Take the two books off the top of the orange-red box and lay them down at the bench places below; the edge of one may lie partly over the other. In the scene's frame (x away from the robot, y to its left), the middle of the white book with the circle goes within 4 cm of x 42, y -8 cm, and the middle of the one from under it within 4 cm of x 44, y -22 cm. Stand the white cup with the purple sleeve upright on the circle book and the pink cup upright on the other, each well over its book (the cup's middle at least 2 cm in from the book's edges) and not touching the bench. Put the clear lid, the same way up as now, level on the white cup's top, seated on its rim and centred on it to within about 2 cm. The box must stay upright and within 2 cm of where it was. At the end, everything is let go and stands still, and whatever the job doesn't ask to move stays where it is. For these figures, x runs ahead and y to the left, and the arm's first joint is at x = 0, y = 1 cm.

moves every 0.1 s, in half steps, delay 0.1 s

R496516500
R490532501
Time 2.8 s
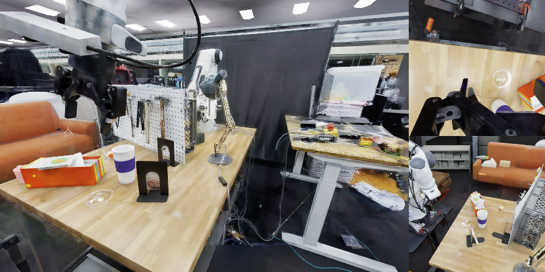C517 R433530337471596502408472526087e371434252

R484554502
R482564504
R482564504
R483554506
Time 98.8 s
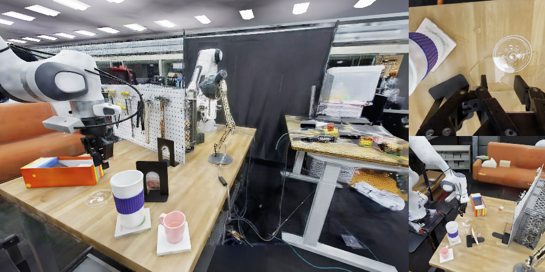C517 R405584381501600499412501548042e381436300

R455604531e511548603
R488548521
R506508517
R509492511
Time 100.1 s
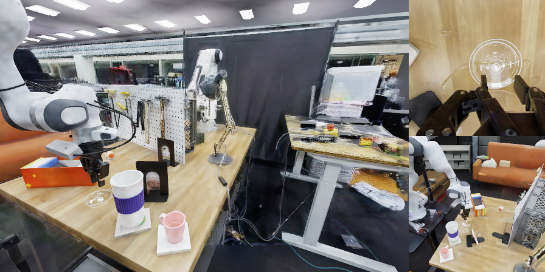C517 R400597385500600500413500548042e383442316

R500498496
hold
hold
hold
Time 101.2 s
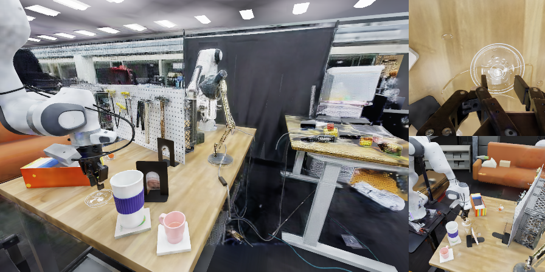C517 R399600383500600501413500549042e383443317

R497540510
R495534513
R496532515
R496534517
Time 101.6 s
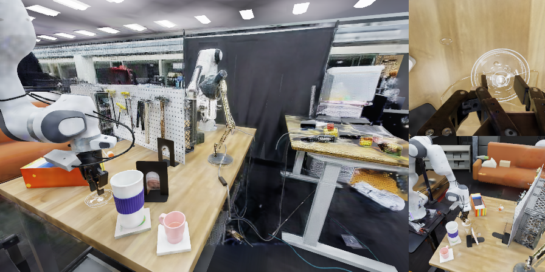C517 R399604382500600500413500549042e384445321

R496534517
R496532517
R496530517
R496524517
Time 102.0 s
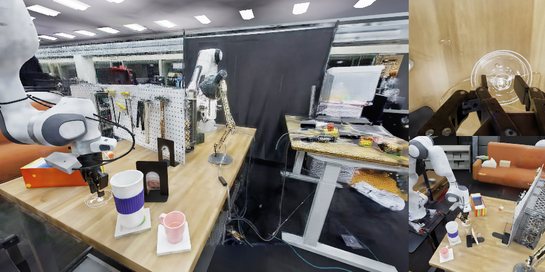C517 R399607382500600500413500549042e384447322

R496520517
R496518517
R496518517
R496518517
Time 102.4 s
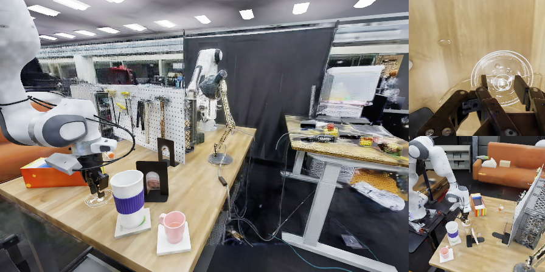C517 R399607383500600500413500549042e385447323

R496516515
R497514510498500500460
R499508506498500500460
R498502502500502500461
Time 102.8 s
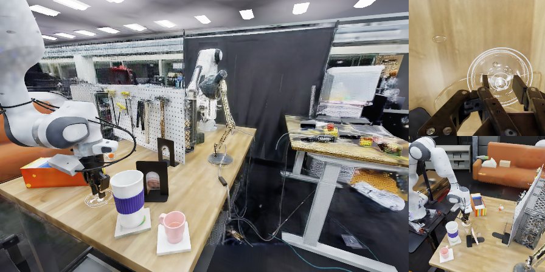C517 R399609384500600500412500548028e385449325

R498498498500502500472
R499498494500500500478
R499498494500500500478
R499498494500500500478
R499498494
R499498494
R499498494
R499498494
R499498494
R499498494
R499498494
R499498494
R500498496
R500498496
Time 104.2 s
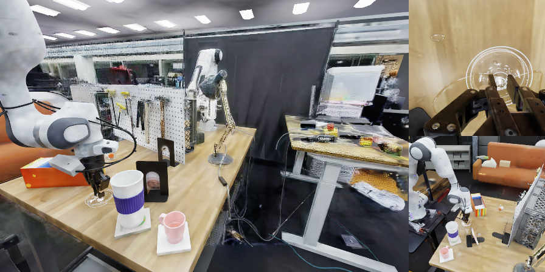C517 R399610385500600500412500548022e385449326

hold
hold
hold
hold
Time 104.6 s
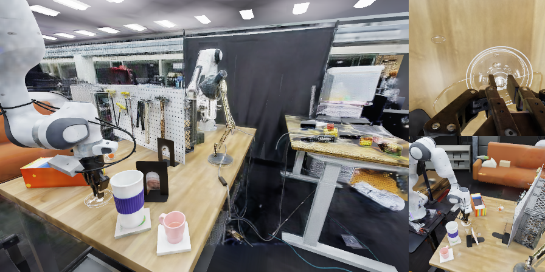C517 R399609384500600500413500548022e385448325

hold
R500480502
R500464502
R508434499
R513408495
R525376485
R536352478
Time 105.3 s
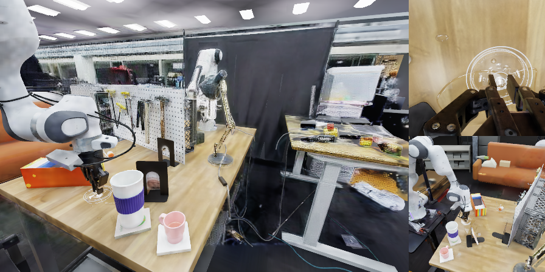C517 R399601384500600500413500549022e384444317

R551338466
R560332459
R565336453
R567342450
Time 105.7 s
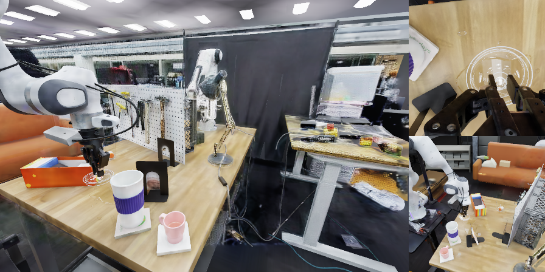C517 R406579380499600500413500550022e381435299

R582358441
R597374433
R605412430
R605448432500496496490
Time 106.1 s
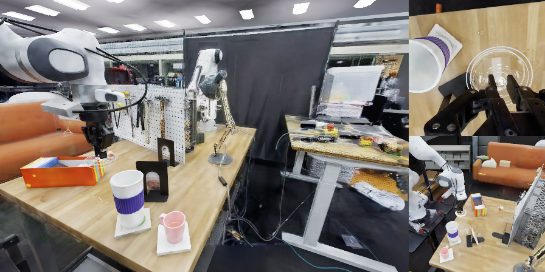C517 R417560373498600501414497551022e378431282

R600474437497494494490
R598494439497494494490
R593500446495494494490
R587502452497494494490
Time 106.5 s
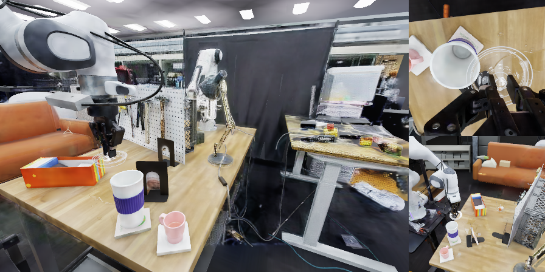C517 R429559364497600501414497551022e378431276

R571500464497494494490
R561506473497494494490
R554512480497494492490
R551516484497494492490
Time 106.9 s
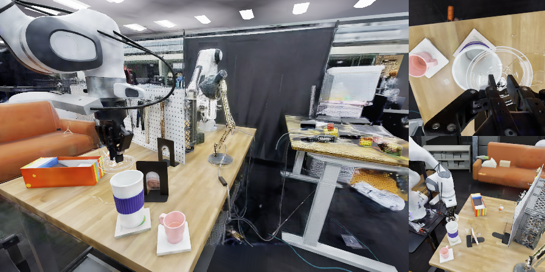C517 R435559359496600501414496551022e379431276

R547520489497494492490
R544522493497494492490
R542524497497494492490
R540522498499494492490
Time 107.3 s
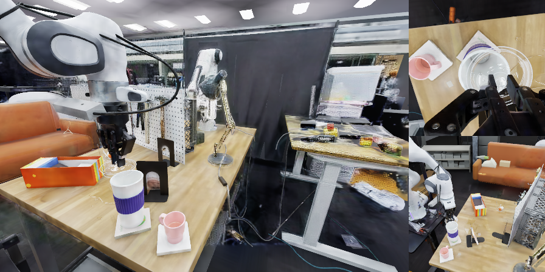C517 R437562357496600501414497551022e380431276

R538522500499494492490
R536522500499494492490
R534516502499496492490
R532510503499496494490
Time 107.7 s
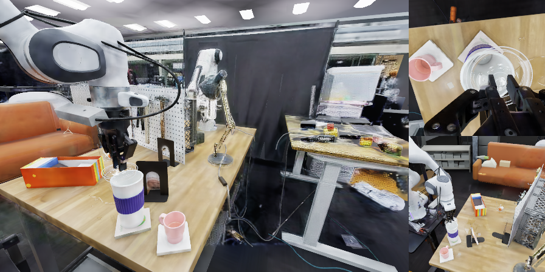C517 R437565357497600501414497550022e381431278

R532506503499496494490
R532502503499496494490
R533502505499496494490
R531502505499496494490
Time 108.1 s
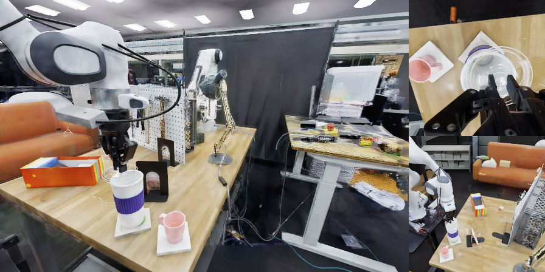C517 R438565357497600501414497550022e382431279

R528502503499496494490
R523500504498496496490
R517498504
R509498505
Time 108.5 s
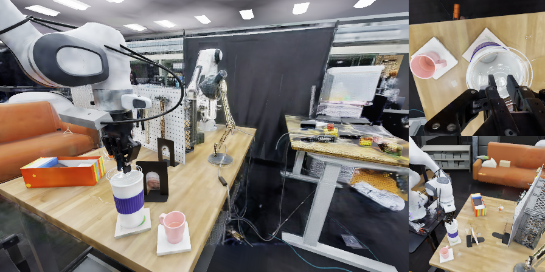C517 R441566357499600501413499549022e382431280

R502498502
hold
R496498498
R496498496
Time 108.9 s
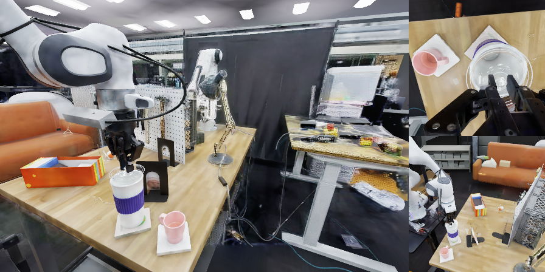C517 R442566357500600500413500548022e383431281

R496498496
R496498496
R496498498
R496496498
R498496500
hold
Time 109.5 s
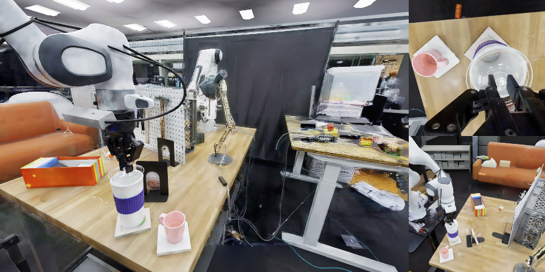C517 R442566357499600499413500548022e383431281

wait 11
R498506498
R498512498
R498512498
R498510500
R498510500500500500518
R498510500500500498518
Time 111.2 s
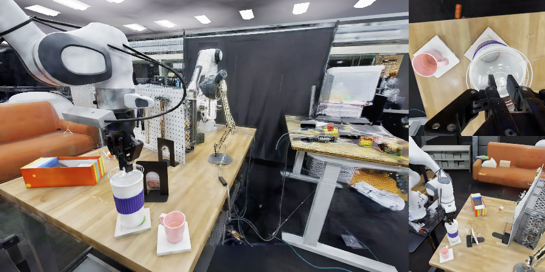C517 R442565357499600500413500548022e383431281

R498510500500500498518
R498510500500500500510
R500508502
R502508502
